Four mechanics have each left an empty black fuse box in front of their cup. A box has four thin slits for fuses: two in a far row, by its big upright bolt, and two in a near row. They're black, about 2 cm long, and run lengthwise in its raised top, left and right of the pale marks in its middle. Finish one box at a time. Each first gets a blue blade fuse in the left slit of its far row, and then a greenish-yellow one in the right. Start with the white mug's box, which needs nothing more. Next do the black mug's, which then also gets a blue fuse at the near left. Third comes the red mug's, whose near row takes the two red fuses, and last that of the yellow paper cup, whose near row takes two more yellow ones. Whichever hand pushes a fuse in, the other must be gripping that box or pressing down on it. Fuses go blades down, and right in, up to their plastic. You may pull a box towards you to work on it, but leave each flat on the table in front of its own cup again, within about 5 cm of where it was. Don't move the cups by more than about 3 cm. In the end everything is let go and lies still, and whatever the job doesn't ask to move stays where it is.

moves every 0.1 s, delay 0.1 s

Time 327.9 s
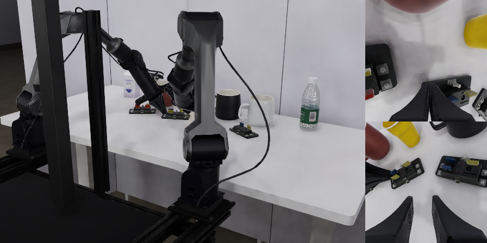C519 R500610604503566575569553451023 L480623645548587508587453488000

R518502453486528547500
R517503455485531546500
R516503456485532545500
R516504456484534543500
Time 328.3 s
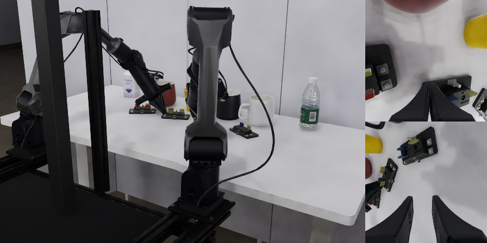C519 R508611589492576565514565426023 L480623645548587508587453488000

R516504455483534540500
R516505454482536538500
R516506453480537536500
R518507451479539533504
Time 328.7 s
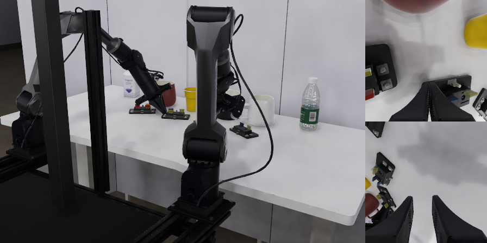C519 R515613574485582555456544422023 L480623645548587508587453488000

R519508449478540531500
R517508452481536525500
R515508455484531519500
R510506467490521512500
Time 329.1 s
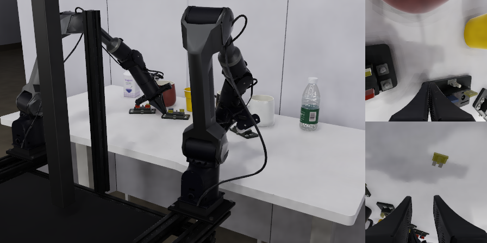C519 R523616559483588544417511445026 L480623645548587508587453488000

R506503476494513507500
R500505487497506505500
R497507493499502504500
R495508497500500504500
